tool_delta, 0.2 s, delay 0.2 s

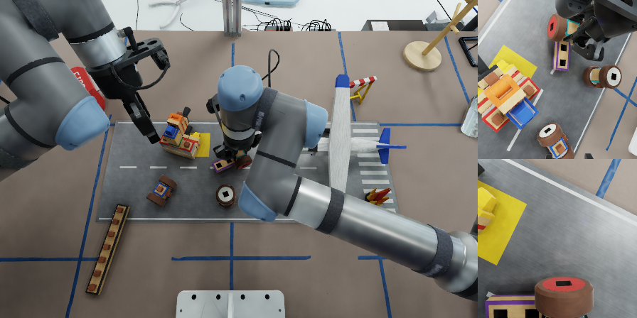R 5 643 252, 1 100 0, 90 0 44, 32. L -191 488 240, 20 91 -38, 47 -42 -78, 33. Camera 691, 1 94 35, 100 -1 0

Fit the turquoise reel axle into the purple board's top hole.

R502500509500498501468 L499500500500500500499
